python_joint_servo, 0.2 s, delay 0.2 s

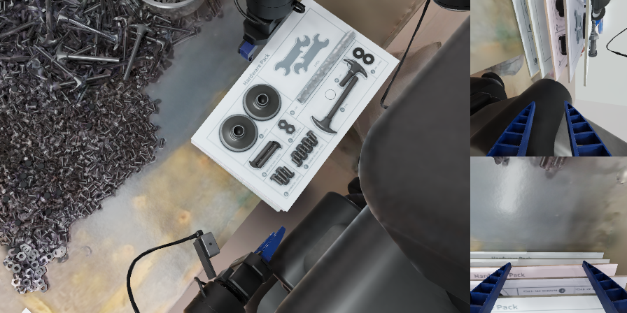R joints -46 -44 52 -73 120 -73 119, 377 -248 68, 0 0 -100, 8 -100 0, 102. L joints 7 35 -39 -75 -61 -54 -40, 98 38 51, 2 -93 -36, -7 -36 93, 40. Camera 152 99 1002, 12 -13 -99, -74 -67 0
right.servo_j([-0.796, -0.765, 0.908, -1.277, 2.095, -1.276, 2.074])
right.gripper.move(0.102)
left.servo_j([0.128, 0.609, -0.686, -1.307, -1.057, -0.948, -0.696])
left.gripper.move(0.040)

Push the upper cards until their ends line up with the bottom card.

right.servo_j([-0.793, -0.793, 0.931, -1.289, 2.063, -1.276, 2.115])
